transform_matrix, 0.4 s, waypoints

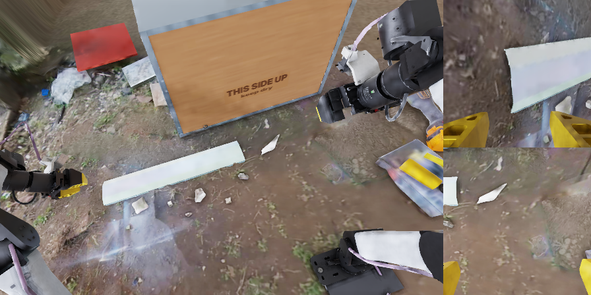R 276 -359 320, 49 -1 -87, -2 -100 0, 94. L 446 403 86, 12 -55 -83, -3 -84 55, 47. Camera 5 -17 708, 56 -9 -82, -29 -95 -9
right matrix: 0.874 -0.016 0.485 0.276 -0.014 -1.000 -0.008 -0.359 0.486 0.000 -0.874 0.320; gripper: 0.094
left matrix: 0.993 -0.028 0.116 0.446 0.040 -0.837 -0.546 0.403 0.112 0.547 -0.830 0.086; gripper: 0.047

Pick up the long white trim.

left matrix: 0.998 0.016 0.054 0.448 0.045 -0.793 -0.607 0.381 0.033 0.609 -0.793 0.058
